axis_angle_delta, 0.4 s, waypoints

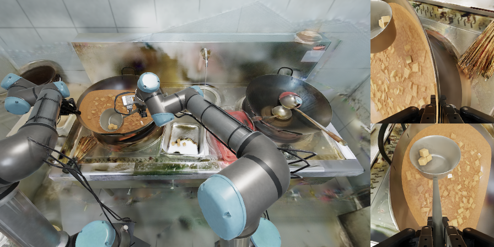R 545 213 327, 39 35 -85, 83 27 49, 16. L 602 591 245, 21 -44 -88, -35 80 -48, 8. Camera -75 -14 965, 63 -1 -77, -2 -100 0

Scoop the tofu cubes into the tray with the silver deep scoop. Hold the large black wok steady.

right position: 0.8 -2.3 2.1; rotation: -0.46 -0.49 0.74 2.9; gripper: 0.0
left position: 0.0 0.0 0.0; gripper: 0.0
